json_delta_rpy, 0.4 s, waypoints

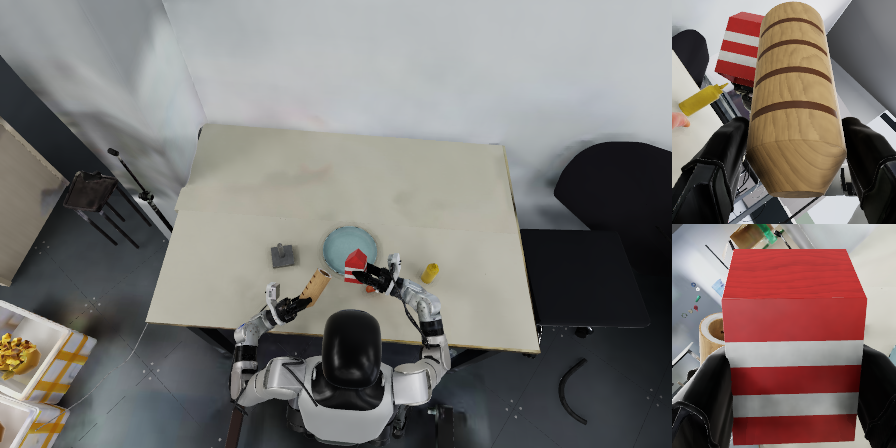R 307 -16 168, 34 94 8, 73 -22 -64, 53. L 223 115 146, 41 -82 40, -56 12 82, 48. Camera -95 42 1193, 47 1 -88, 7 -100 2

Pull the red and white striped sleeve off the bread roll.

{"right": {"position": {"x": -13.3, "y": -9.0, "z": -28.7}, "rotation": {"roll": -23.8, "pitch": -4.5, "yaw": 12.5}, "grip": 0.56}, "left": {"position": {"x": 1.5, "y": 3.0, "z": -0.6}, "rotation": {"roll": 0.1, "pitch": 0.0, "yaw": 0.7}, "grip": 0.56}}
